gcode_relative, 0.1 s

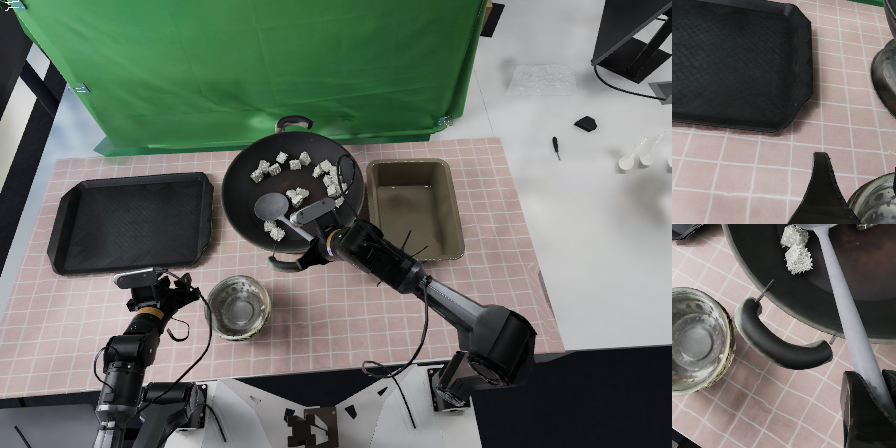R 258 -26 254, 39 31 -87, 51 -86 -8, 15. L 228 289 191, 79 -3 -61, 6 -99 13, 40. Camera -94 -42 1026, 46 -2 -89, -6 -100 -1

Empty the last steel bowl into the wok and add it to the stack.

T1 G91 G1 X-0.3 Y-0.1 Z-0.2 A0.0 B0.0 C0.0 S0.0
T2 G91 G1 X0.0 Y0.0 Z0.0 A0.0 B0.0 C0.0 S40.4
